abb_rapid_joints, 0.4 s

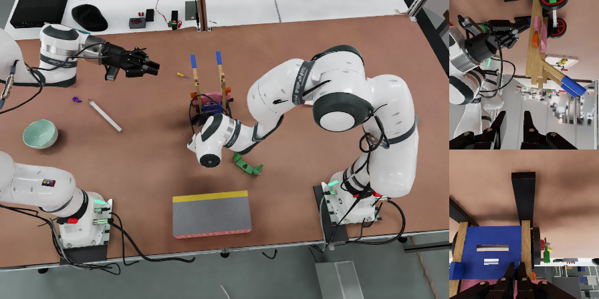R joints 63 34 9 -114 -94 122 -38, 369 32 92, 87 6 -49, -7 100 0, 7. L joints -12 -4 -3 -136 -76 104 -57, 410 187 330, -18 -92 -34, 98 -16 -10, 25. Camera -264 -18 1050, 42 -2 -91, -8 -100 -1
T_ROB_R: MoveAbsJ [63.3,33.5,8.7,-113.9,-93.8,122.2,-38.3], vmax, fine, tool0;
T_ROB_R: g_MoveTo 6.7;
T_ROB_L: MoveAbsJ [-11.6,-4.0,-2.7,-135.8,-76.0,104.4,-57.1], vmax, fine, tool0;
T_ROB_L: g_MoveTo 24.9;

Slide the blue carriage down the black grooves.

T_ROB_R: MoveAbsJ [63.5,34.6,8.5,-113.5,-94.0,122.2,-37.9], vmax, fine, tool0;
T_ROB_R: g_MoveTo 0.0;
